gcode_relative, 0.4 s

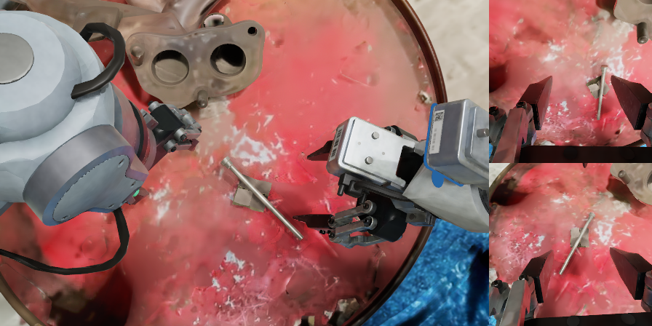R 303 238 103, 15 70 -70, 98 -20 0, 60. L 316 373 120, 17 2 -98, 70 -71 11, 60. Camera 145 201 701, 29 16 -94, 4 -99 -15

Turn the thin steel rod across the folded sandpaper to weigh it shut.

T1 G91 G1 X0.0 Y0.0 Z0.0 A0.0 B0.0 C0.0 S59.8
T2 G91 G1 X0.2 Y1.5 Z0.6 A0.1 B-0.1 C0.0 S60.1
